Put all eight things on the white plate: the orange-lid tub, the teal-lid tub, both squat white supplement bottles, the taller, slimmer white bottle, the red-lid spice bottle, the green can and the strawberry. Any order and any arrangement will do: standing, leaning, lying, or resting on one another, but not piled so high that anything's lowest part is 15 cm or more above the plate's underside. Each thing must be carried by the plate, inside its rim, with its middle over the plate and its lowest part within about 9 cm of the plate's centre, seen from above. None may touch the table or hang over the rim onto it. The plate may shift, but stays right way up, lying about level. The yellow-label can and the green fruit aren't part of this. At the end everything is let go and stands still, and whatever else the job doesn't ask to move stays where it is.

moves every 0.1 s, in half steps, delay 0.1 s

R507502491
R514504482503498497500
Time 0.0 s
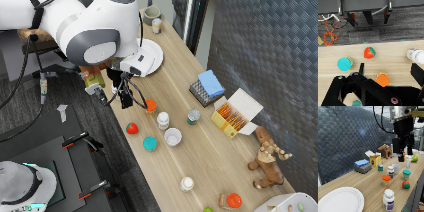C565 R466658333486598487463507593088e383552275

R537528456506498493500
R557548431509494490500
R578578397512492487500
R590600377514490482500
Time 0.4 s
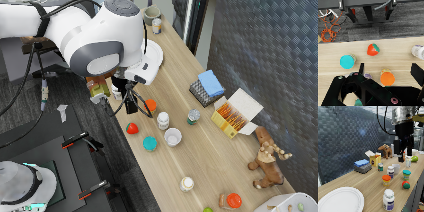C565 R475666324491599493463503593088e386552274

R589610380512490482500
R580612390511488485500
R557590420508490488500
R543566445505490492500
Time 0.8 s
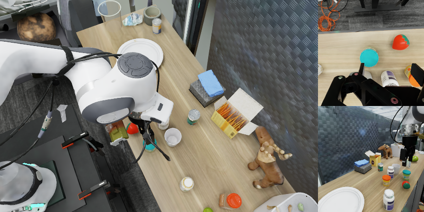C565 R485680309497600499460500592088e390553274

R526536473502492495500
R515514490501494497500
R508502499
R506496500
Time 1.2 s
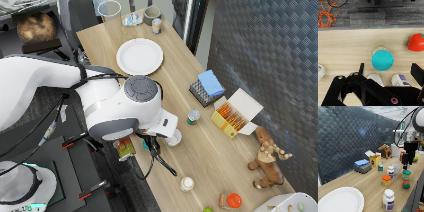C565 R487685306499600499459500591088e395553274

R506496500
R506496500
R506496500
R506496500
R506496498
R506496498
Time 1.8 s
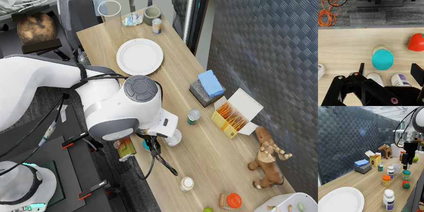C565 R488685306499600500458500591088e395553274

R504496499
R504496499
R504496499
R504496499
R503496497
R503498497
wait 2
R503508497
R504516494
R503534497
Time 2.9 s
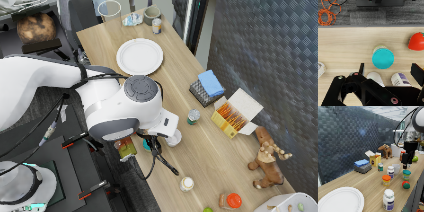C565 R488685306500600500457500590088e395553275

R503552497
R499562498
R497562497
R497552497
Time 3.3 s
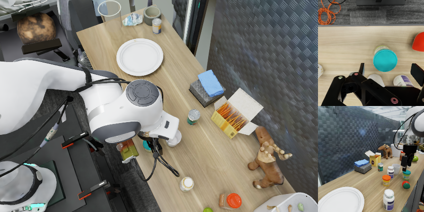C565 R489691306500600500457500590088e399554276

R497542497
R497526497
R497516497
R497508497
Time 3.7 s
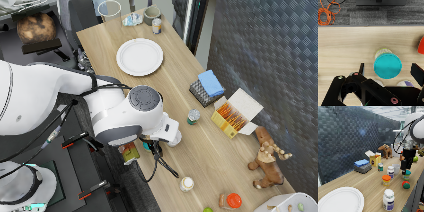C565 R489696306499600499457500590088e403555277

R497506497
R495506498
R496506500
R496506500
R496506500
R495506498
R495506498
R495506498
R496504500
R496504500
R496504500
R497504499
R497504499
R497502499
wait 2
R498502501502500499460
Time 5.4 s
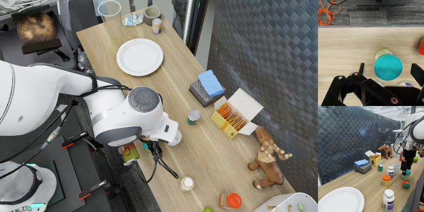C565 R489696305499600499457500590088e403555278

R498502501502500499460
R498502501502500499460
R498500501500500500460
R498500501500502500460
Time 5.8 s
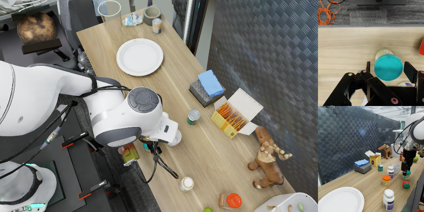C565 R489696305500600500457500590058e403555278

R498500501500502500460
R498500501500502500460
R498500501500502500460
R498500501500502500460
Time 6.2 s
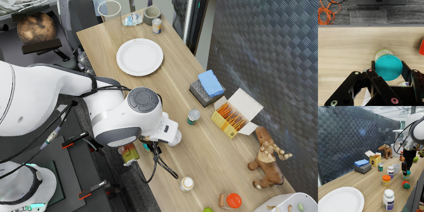C565 R489696305500600500457500590051e402555277

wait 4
R498486501
R498470501
R498432501
R498394501
R495360515
R494342530
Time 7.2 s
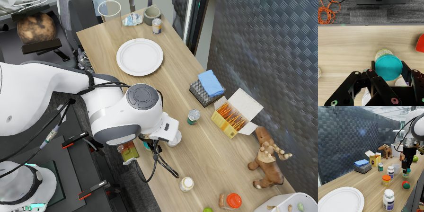C565 R490685306501600500458500591051e396554275

R490358575
R488380614
R486424653
R491460675
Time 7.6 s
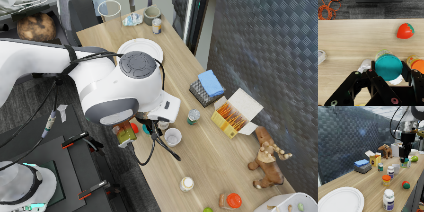C565 R490669318503600501458501591051e390553275

R494484685498500507490
R502498688499500509490
R506502688497502510490
R509502690497502510490
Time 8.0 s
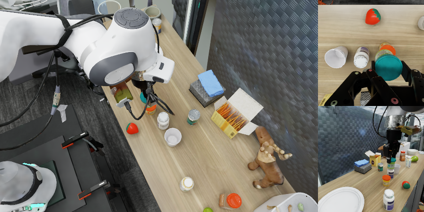C565 R488667345503600502457500590051e396554281

R512500691497502508490
R513498690494502507490
R515502687493500505490
R518506686493500503490
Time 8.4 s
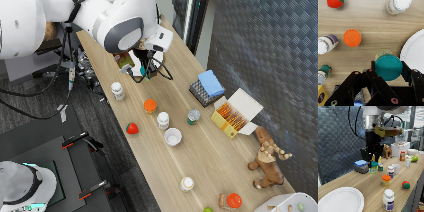C565 R487668373501600503457497590051e407559292

R518536686493500503490
R521564687491502504490
R520598679491502504490
R521620670490502502490
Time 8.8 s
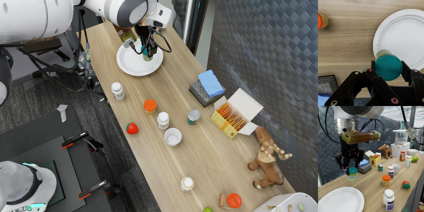C565 R487674400500600503457497590051e418570306

R522608633492502501490
R524586600492502501490
R524544557493502498490
R524510529493500498490
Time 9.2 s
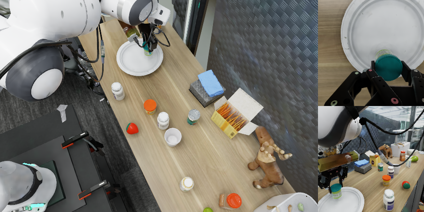C565 R487691417499600503457496590051e426584318

R519490510492500497490
R513484501492500497490
R508486499490500497490
R505492496490500497490
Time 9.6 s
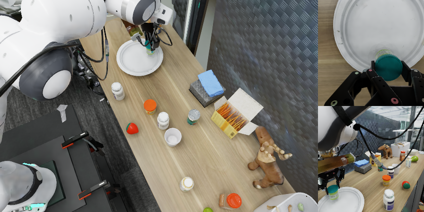C565 R489690419499600504458496591051e427587320

R505494496490500497490
R503496497490500497490
R503496497490500497490
R504496499492500497490
R506494498492500497490
R506494498492500497490
R506494498492500497490
R506494498492500497490
R506494498492500497490
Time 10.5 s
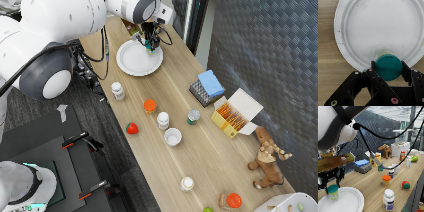C565 R489690418499600503458497591051e427587321

R504496499493500498490
hold
hold
R503502501
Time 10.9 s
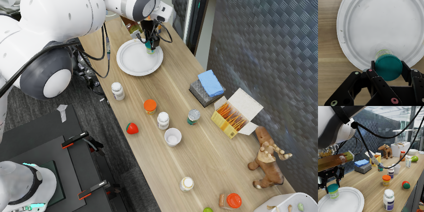C565 R489689418500600500458499591051e427588321

R502502499
hold
hold
R496508501
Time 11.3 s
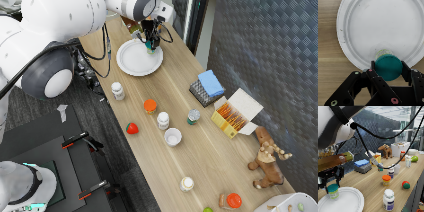C565 R489690418500600500458500591051e427589322

R491514505
R491524505
R496530506
R500528504
R504526505
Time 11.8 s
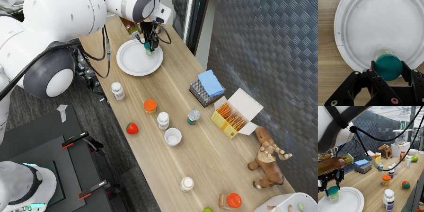C565 R488694418499600498458501591051e427590323

R505516507
R505508509
R506502510
R506500510505500496490
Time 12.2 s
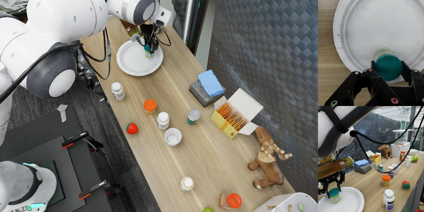C565 R488695418498600498458501591051e428591323

R505502509
R505502509
R505502509
R505502509
R505502509
R505502509
R502504506
R501504502
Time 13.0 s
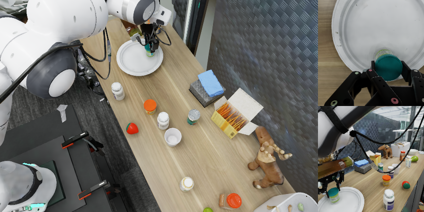C565 R489695419500600499458501591051e428591323

hold
hold
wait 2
R497500497
R497500497
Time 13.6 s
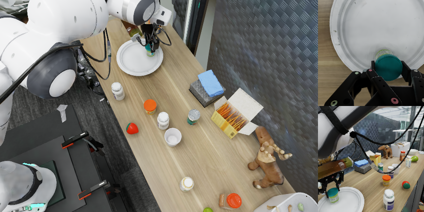C565 R489695420500600500458500591051e428591323

R497500497
R497498497
R497498497
R497498497
R497498497
R497498497
R497498497
R497498497500500500529
R497498497500500500529
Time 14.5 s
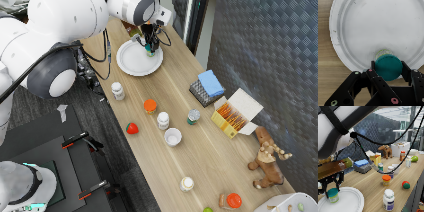C565 R489695420500600500458500591051e428591323

R497498497500500500529
R499498496500500500522
R499496496500500500513
R499496496500500500505
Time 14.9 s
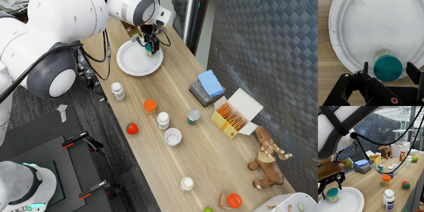C565 R488696420500600500458500591081e428591323

R500496496
R500496496
R500496496
R500496496
R500496496
R500496496
hold
R499484498
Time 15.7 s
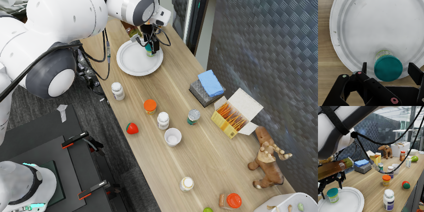C565 R488695419500600500458500591080e427590323

R500470500
R496446484
R492428469
R481438424
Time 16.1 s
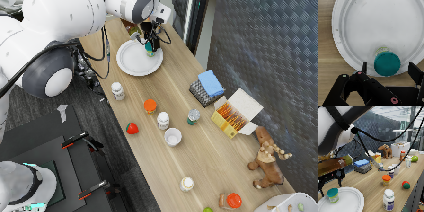C565 R489690419502600501458500591080e426586320

R472454382496500506500
R461476344497498508500
R453490323500496506500
R446496315503496507500
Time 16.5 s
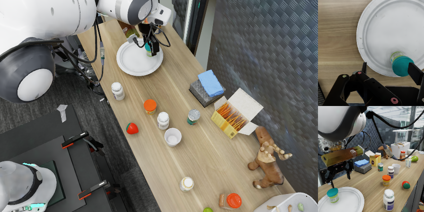C565 R488684401503600498459503591080e421575311

R440496311505496507500
R436492312504496505500
R437490316504494505500
R441488319505494502500
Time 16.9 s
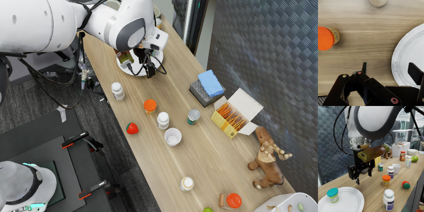C565 R482685369501600497460503591080e410562295

R444488322505494502500
R449486324507494502500
R453486327507496502500
R458486341506496500500
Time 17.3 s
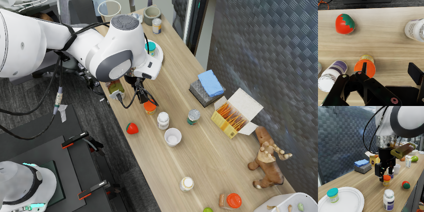C565 R475686341499600497460503591080e398555283

R463488354506494500500
R470500394506494500500
R479510429508494499500
R490508469508494499500
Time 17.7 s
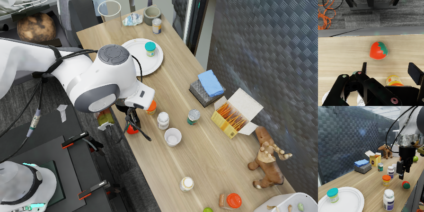C565 R470687322500600497460502591080e388553276

R498502494506494500500
R505496509506494500500
R511490513506496500500
R512490515506496500500
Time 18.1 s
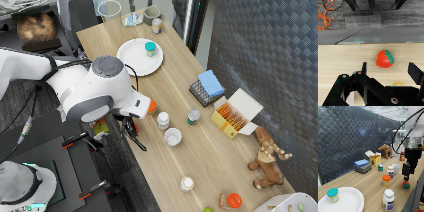C565 R469688321500600498459502591080e387552275

R512490515504496500500
R512490515504496500500
R512490515504496500500
R512490515504496500500
R512490515504496500500
R511490513504496500500
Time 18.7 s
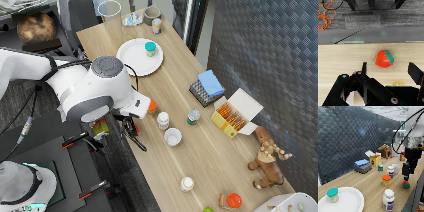C565 R469688321500600498459501591080e386552274

R511492511
R507494508
R504498505
R504498505
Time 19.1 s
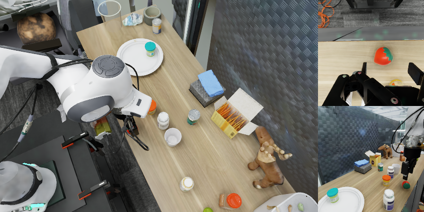C565 R470687322500600500458500591080e386552274

R504498505
R504498505
R504498505
R504498505
R503498503
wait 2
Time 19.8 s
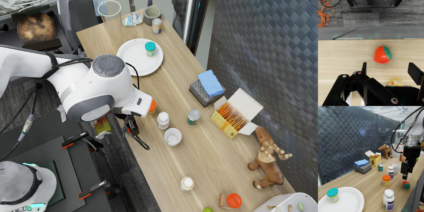C565 R471686323501600500458500591080e387552275

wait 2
R500514500
R500524500
R500546500
R503566501
R503574501
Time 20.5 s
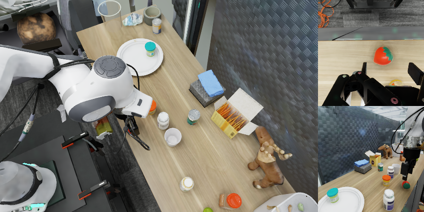C565 R471691323500600500458500591080e390553277

R502576499
R502564499
R501552497
R501534497
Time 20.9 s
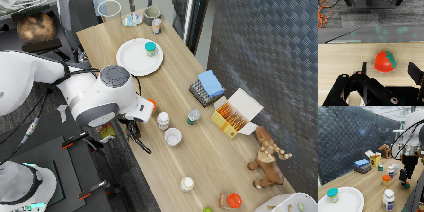C565 R471699323499600500458499591080e396554279

R501520497
R501510497
R501506497
R501506497
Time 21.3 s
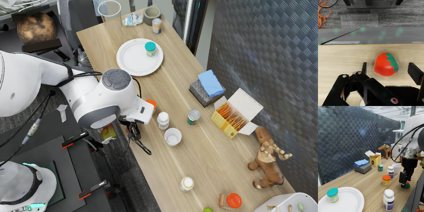C565 R471700323499600501458499591080e398554280

R500506496
R500506496
R500506496
R500506496
R500506496
R499506496
R499506496
R499504496
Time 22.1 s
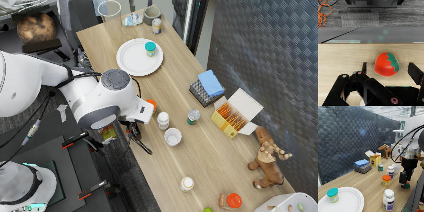C565 R471701323500600500457500590080e399555280

R499502498
hold
hold
R500500500500502500460
R500500500500502500460
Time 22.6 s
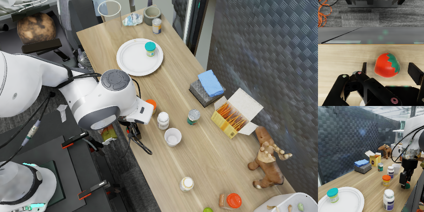C565 R471701323500600500457500590073e399555280

R499500498500502500460
R500500500500502500460
R500500500500502500460
R500500500500502500460
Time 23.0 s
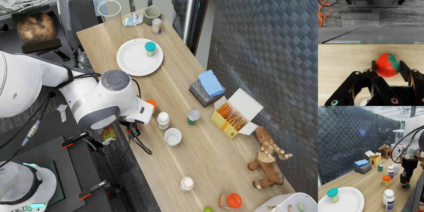C565 R471701323500600500457500590044e399555280

R499500498498502501460
R499500498498502501460
R499500498500502500460
hold
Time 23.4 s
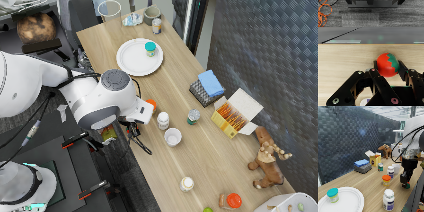C565 R471701323500600500457500590044e398554280

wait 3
R497486499
R497474499
R498438511
R498402522
R498376561
R496362596
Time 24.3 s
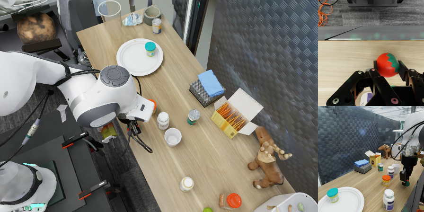C565 R473691326502600500457501590044e394554279

R493384638
R490414663
R491452675500502506490
R495480680499502509490
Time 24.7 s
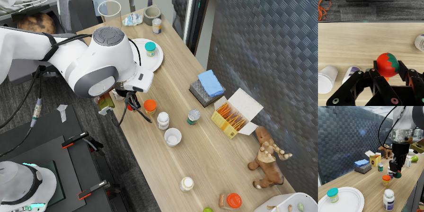C565 R473677348505600501457501590043e392554281

R504500681498502511490
R510508681495500510490
R516510680495500508490
R517508682495500508490
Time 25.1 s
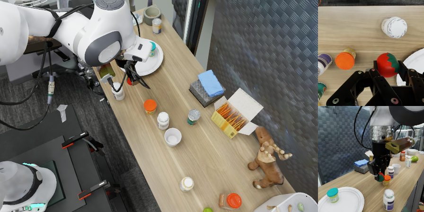C565 R473677370503600502457499590043e401557289

R516504685494500507490
R516502685494500507490
R516516674494500507490
R515528661494500507490
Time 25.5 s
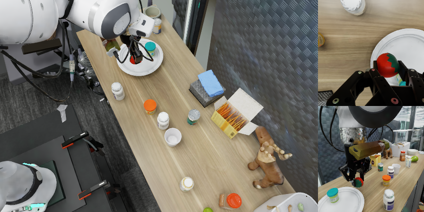C565 R474678396502600503457498590043e412565302

R513542623493500505490
R510548593493500505490
R508534555493500503490
R505516530493500503490
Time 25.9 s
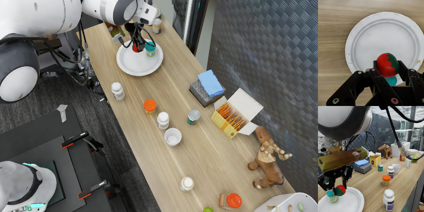C565 R476685412500600503458498591043e420574312

R503500514492500501490
R500490506494500500490
R498488505494500500490
R494490502494500500490
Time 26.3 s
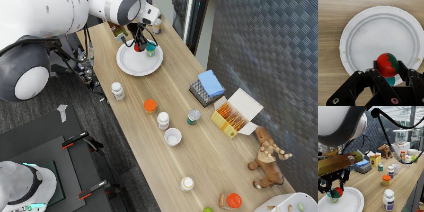C565 R477686413500600503458498591043e422577314

R493492503492498501490
R492494501492498501490
R492494501492498501490
R493494503494498500490
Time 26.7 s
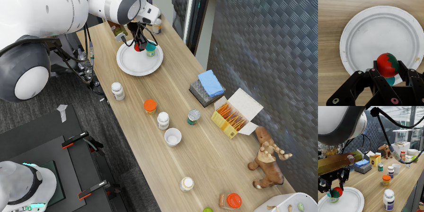C565 R477685413500600503458498591043e421577314

R494494502494498500490
R494494502494498500490
R494494502494498500490
R494494502494498500490
R494494502494498500490
R494496502
hold
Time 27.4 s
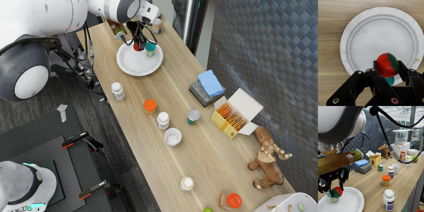C565 R476685413500600501457499590043e421577314

hold
hold
R504502499
hold
